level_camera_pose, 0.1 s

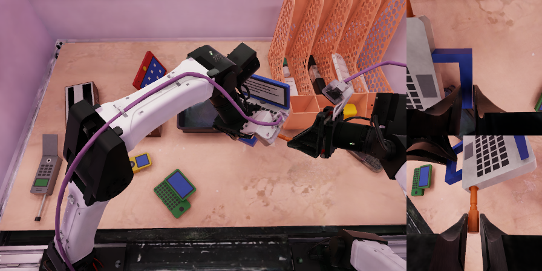R 224 540 282, -74 46 48, 66 39 64, 13. L 91 576 317, 47 86 -21, -57 12 -81, 14. Camera 701, 0 88 48, 100 0 0
R556635320426546548566539564013 L523644329547586479443512419014

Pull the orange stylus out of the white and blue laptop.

R561633315425547547565539565000 L524644327548585477441511420000
